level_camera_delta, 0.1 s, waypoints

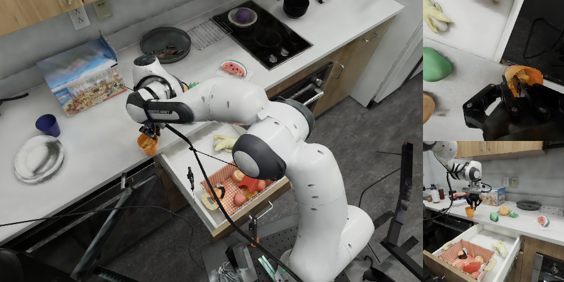R -215 962 650, -5 99 -11, -53 -12 -84, 20. Camera 1239, 0 84 54, 100 0 0

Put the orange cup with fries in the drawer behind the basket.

R494505505502498501480
